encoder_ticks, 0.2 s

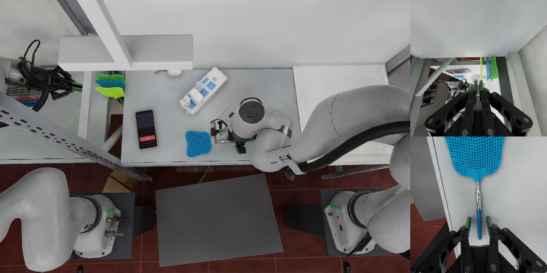R joints 35 20 20 -138 -17 156 -22, 272 -66 295, 0 0 -100, 100 5 0, 45. L joints -80 -53 107 -131 7 125 -70, 460 532 397, 1 -76 -65, 100 1 1, 10. Camera 19 66 1364, 25 0 -97, -2 -100 0
2441,2280,2271,477,1856,3827,1793,45,1136,1440,3263,557,2133,3474,1254,10

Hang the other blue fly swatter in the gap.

2441,2282,2271,480,1856,3827,1793,46,1135,1440,3260,566,2129,3461,1253,10
